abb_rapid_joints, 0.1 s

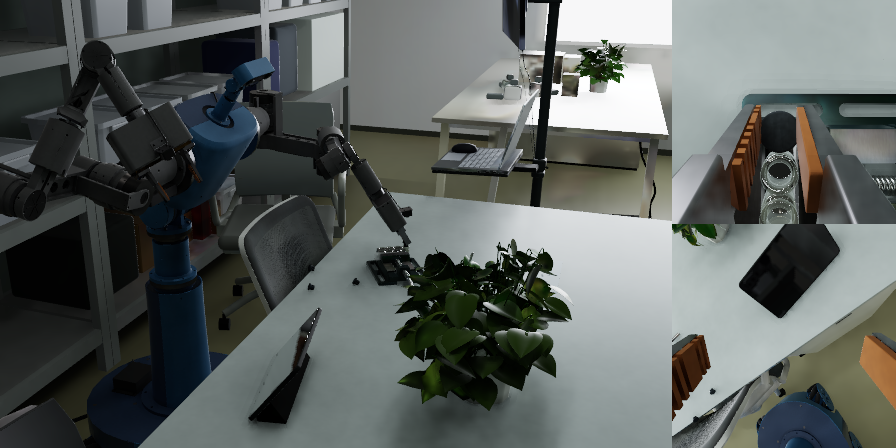R joints 111 8 -116 -64 -124 -100, 237 -487 381, 57 -1 -82, -51 -79 -34, 68. L joints -33 104 -50 -58 92 -94, 526 147 79, 45 27 -85, 51 -86 0, 16. Camera 988 -1676 805, -32 88 -34, 94 34 0
T_ROB_R: MoveAbsJ [111.2,8.0,-116.0,-63.6,-124.4,-99.7], vmax, fine, tool0;
T_ROB_R: g_MoveTo 68.0;
T_ROB_L: MoveAbsJ [-33.4,104.3,-49.8,-57.6,92.2,-94.2], vmax, fine, tool0;
T_ROB_L: g_MoveTo 15.5;

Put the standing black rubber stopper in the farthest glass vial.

T_ROB_L: MoveAbsJ [-33.0,104.2,-50.0,-57.2,92.0,-94.4], vmax, fine, tool0;
T_ROB_L: g_MoveTo 12.6;
